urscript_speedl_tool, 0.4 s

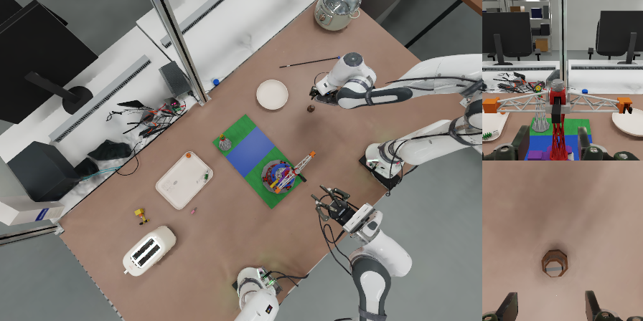R 435 1054 502, -1 100 1, -97 -1 23, 64. L 301 779 -17, -67 27 69, 72 -1 70, 45. Camera 1181, 0 99 14, 100 0 0

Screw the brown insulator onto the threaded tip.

speedl(in_tool([0.022, -0.007, 0.109, 0.02, -0.01, -0.10]), a=5) # right
rq_move(63) # right
speedl(in_tool([-0.001, 0.000, 0.000, 0.00, -0.01, -0.01]), a=5) # left
rq_move(118) # left
